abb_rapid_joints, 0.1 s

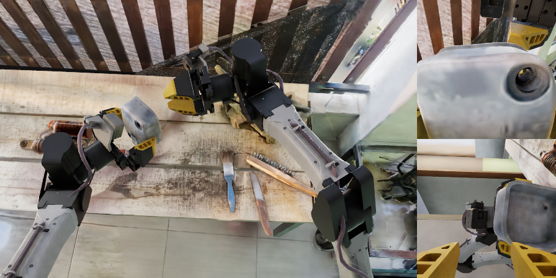R joints 30 132 119 3 -72 78, 414 112 297, -22 97 -4, 6 -3 -100, 47. L joints 1 77 41 23 46 6, 380 197 224, 68 -71 -17, -71 -70 6, 94. Camera 69 18 904, 38 2 -92, 0 -100 -2
T_ROB_R: MoveAbsJ [29.8,131.8,119.2,3.1,-72.4,78.0], vmax, fine, tool0;
T_ROB_R: g_MoveTo 47.0;
T_ROB_L: MoveAbsJ [0.6,77.5,40.6,22.8,46.4,6.3], vmax, fine, tool0;
T_ROB_L: g_MoveTo 93.9;

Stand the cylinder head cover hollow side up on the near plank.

T_ROB_R: MoveAbsJ [31.2,131.7,118.0,3.9,-71.1,79.3], vmax, fine, tool0;
T_ROB_R: g_MoveTo 46.4;
T_ROB_L: MoveAbsJ [1.5,74.4,36.9,28.4,51.3,4.5], vmax, fine, tool0;
T_ROB_L: g_MoveTo 52.8;
